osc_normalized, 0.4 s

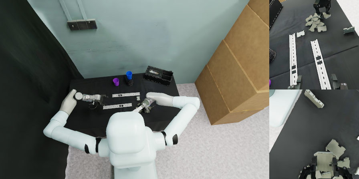R 357 -109 69, 9 27 -96, 84 50 22, 32. L 434 203 185, 8 -78 -62, -94 15 -30, 59. Camera -177 -25 1336, 52 -3 -85, -10 -100 -2

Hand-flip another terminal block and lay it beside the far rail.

[0.022, 0.117, 0.248, 0.311, 0.137, 0.081, 0.40, -0.067, -0.071, 0.116, -0.130, -0.373, -0.218, -0.69]
